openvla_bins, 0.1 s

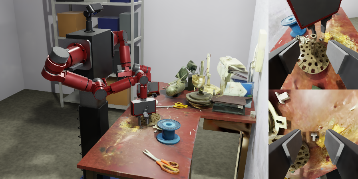R 56 201 1818, 1 94 35, -94 13 -32, 41. L 90 84 1915, -3 79 -61, -97 13 21, 49. Camera 860, 0 -94 -34

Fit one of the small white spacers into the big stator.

128 128 128 128 128 128 131 128 128 128 128 128 128 155
